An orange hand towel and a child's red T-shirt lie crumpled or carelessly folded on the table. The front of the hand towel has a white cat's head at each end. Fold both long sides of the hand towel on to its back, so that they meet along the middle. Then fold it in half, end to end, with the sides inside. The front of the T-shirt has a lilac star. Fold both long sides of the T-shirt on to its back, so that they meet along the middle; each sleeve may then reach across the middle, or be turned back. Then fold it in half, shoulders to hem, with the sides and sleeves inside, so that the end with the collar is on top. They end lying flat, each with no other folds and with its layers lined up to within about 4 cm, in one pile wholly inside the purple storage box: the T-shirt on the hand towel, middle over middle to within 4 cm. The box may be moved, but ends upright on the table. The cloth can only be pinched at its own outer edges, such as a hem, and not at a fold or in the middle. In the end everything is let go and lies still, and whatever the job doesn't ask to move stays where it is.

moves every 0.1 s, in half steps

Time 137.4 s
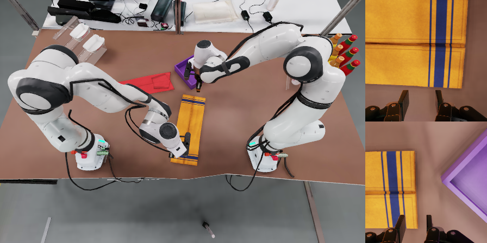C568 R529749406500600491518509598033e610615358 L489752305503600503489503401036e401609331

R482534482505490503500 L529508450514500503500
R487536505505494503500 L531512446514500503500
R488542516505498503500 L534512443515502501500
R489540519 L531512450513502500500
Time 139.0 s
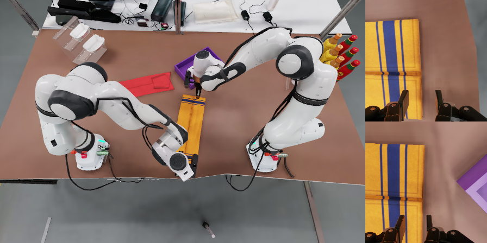C568 R529762402500600490513510599033e607620363 L497762286501599511484511402036e418620326

R481506520506504501500 L506506512508496497500
R481504520506504501500 L505504513508496497500
R481504520505502503500 L504502515508498497500
R483504516 L502502514508498497500
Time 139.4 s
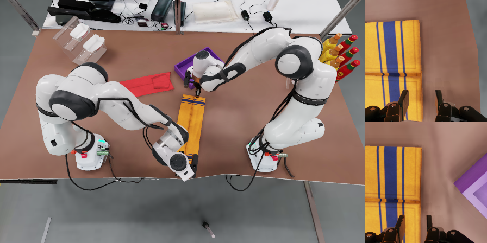C568 R528762404500600492514508599033e606621364 L497762286501599512485512402036e418620326

R488504512 L501502512506498496500
R492502507 L501500507
R496502503
hold
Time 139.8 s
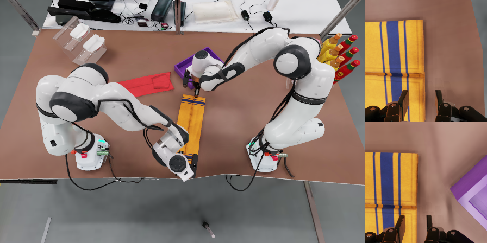C568 R527763405499600492514508599033e606622365 L497763287502599514486514402036e419620325

L499496502
L499496502
L499496502
L499496502
L499496502
L499496502
L499496502
L499496502
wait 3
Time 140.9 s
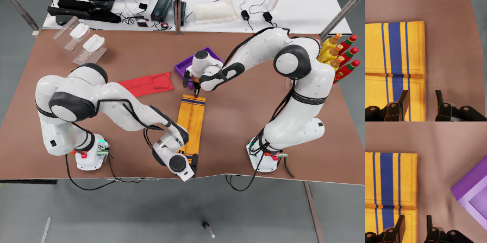C568 R527763405499600492514508599033e606622365 L498763287503599514486514402036e419620325

hold
L496502500
L496502500
L496502500
L496502500
hold
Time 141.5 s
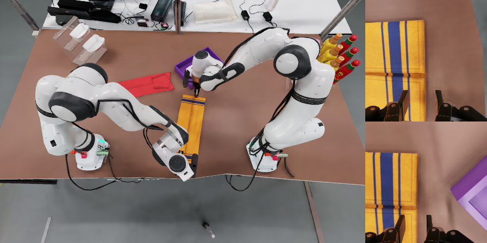C568 R527763405499600492514508599033e606622365 L497763287502599514486514402036e418620325

hold
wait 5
R502496501
R508496493 L505500504
R517496484 L507500508
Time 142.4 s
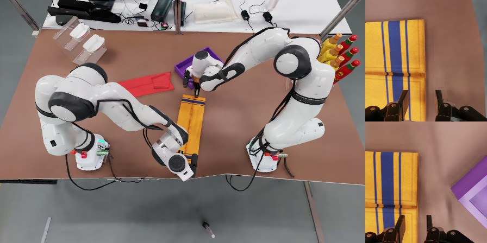C568 R527763404499600492514508599033e606621364 L497763288503599514486514402036e418620325

R514498485 L507500508
R512498488 L508500506
R509508495 L507510503
R504518500 L506520501
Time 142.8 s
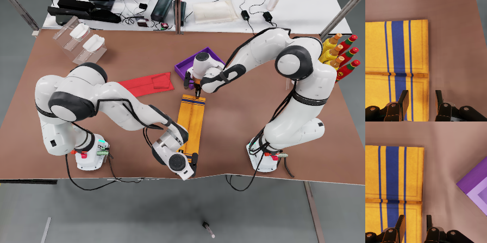C568 R528763402499600493513507599033e606620363 L497763289503599514486515402036e418620325

R504528502 L505530498
R503536504 L504540495
R500534504 L503536490
R495530502 L504532487
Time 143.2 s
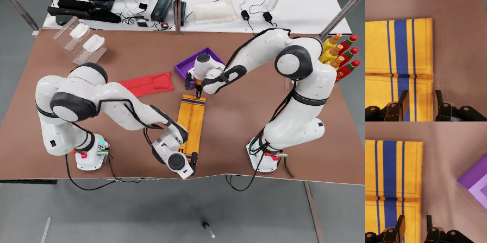C568 R530765402499600494513506599033e606620363 L497765290503599515486515402036e419620325

R490524502497504501468 L505526485498500504464
R488522501497504501468 L507522486498500504464
R489520504497504501469 L509520486498500504464
R489520504497502501485 L508520488498500504479
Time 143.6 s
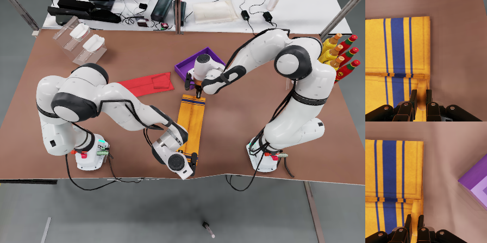C568 R530766402499600494514506599012e606621364 L497766290503599515486515402011e419621325

R491518505497502501489 L510518489499500502489
R490514506497502501489 L511514492499500502489
R490508506500502500489 L509508495499500502489
R494508504 L505504498
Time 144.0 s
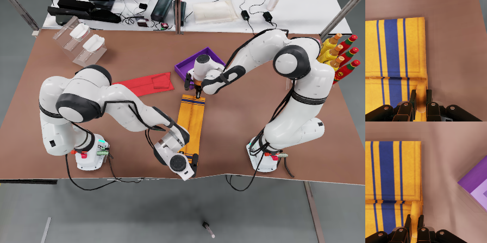C568 R529767402499600493515507599012e606622365 L498767288503599514486514402011e421623326

R495508502
R495508502 L495502502
R497508501 L493502501
R496486498507500499490 L494480504486502502490
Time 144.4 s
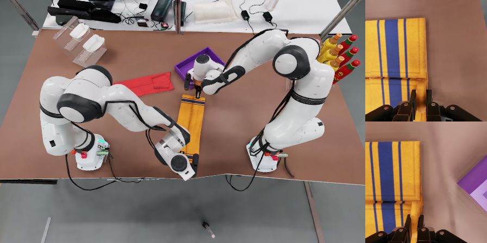C568 R529767403499600494515506599012e605622364 L499768288502599514486514402011e421623327

R495462496517500497490 L495456506471502504490
R495440491526502497490 L496434509459502507490
R502418487534502494490 L497416516451502505490
R515426487528502493490 L494432517463502502490
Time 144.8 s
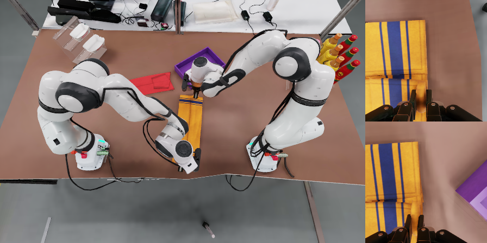C568 R525763402499600503516497599012e604619361 L500761289498600497486496401011e418622334

R525440490521500494490 L489452513479502498490
R529458496512500494490 L483472498490502497490
R530474501508500497490 L483480485495504497490
R526484501 L484480483
